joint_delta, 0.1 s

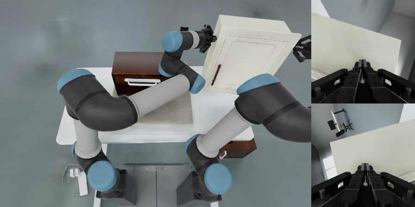R joints -246 -70 63 -45 -26 -18, 551 -597 470, 70 62 -35, -50 7 -86, 1. L joints -228 -74 90 -175 -96 -110, 590 -242 468, 55 -75 -36, 50 -6 87, 1. Camera -146 23 1050, 53 1 -85, 2 -100 1

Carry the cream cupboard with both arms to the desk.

R502491556451499500499 L495515531451497499499
